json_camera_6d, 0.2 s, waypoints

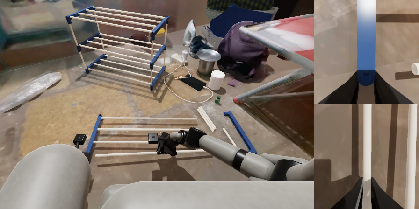R 8 229 748, -54 62 58, -7 -71 70, 10. L -337 267 728, 0 38 93, 100 0 0, 19. Base. Camera 747, 1 -69 -72
{"right": {"position": [0.008, 0.229, 0.748], "rotation": [-0.841, -0.331, -0.428, -0.072, -0.714, 0.696], "gripper": 0.010}, "left": {"position": [-0.337, 0.267, 0.728], "rotation": [0.004, -0.927, 0.376, 1.000, 0.003, -0.004], "gripper": 0.019}, "base": [0.000, 0.000, 0.000]}

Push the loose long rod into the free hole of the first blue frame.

{"right": {"position": [0.003, 0.241, 0.755], "rotation": [-0.841, -0.333, -0.427, -0.076, -0.707, 0.703], "gripper": 0.000}, "left": {"position": [-0.339, 0.267, 0.728], "rotation": [0.004, -0.926, 0.377, 1.000, -0.001, -0.015], "gripper": 0.000}, "base": [0.000, 0.000, 0.001]}
